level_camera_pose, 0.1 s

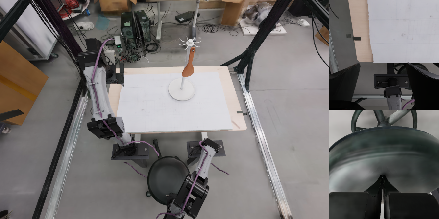R 41 1110 -58, -8 99 8, -100 -8 1, 0. L -264 593 465, -2 89 46, 100 0 3, 87. Camera 911, 0 88 47, 100 0 0
R510777235492599508400492501000 L434648366498589546600500503087

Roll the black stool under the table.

R515781221501600502400501505000
